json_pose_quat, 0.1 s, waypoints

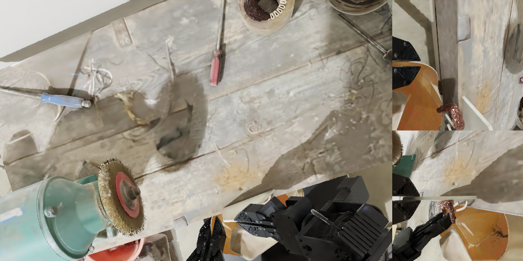R 99 30 74, 4 73 -68, -96 -15 -22, 4. L 64 119 -76, 74 -32 -59, -20 -94 26, 8. Camera 290 -71 850, 0 19 -98, -25 -95 -18
{"right": {"position": [0.099, 0.030, 0.074], "rotation": [0.328, -0.724, 0.563, 0.225], "gripper": 0.004}, "left": {"position": [0.064, 0.119, -0.076], "rotation": [0.163, 0.892, -0.036, 0.420], "gripper": 0.008}}

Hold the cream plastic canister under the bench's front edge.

{"right": {"position": [0.077, 0.026, 0.072], "rotation": [0.317, -0.728, 0.561, 0.234], "gripper": 0.000}, "left": {"position": [0.064, 0.118, -0.077], "rotation": [0.164, 0.892, -0.038, 0.421], "gripper": 0.000}}
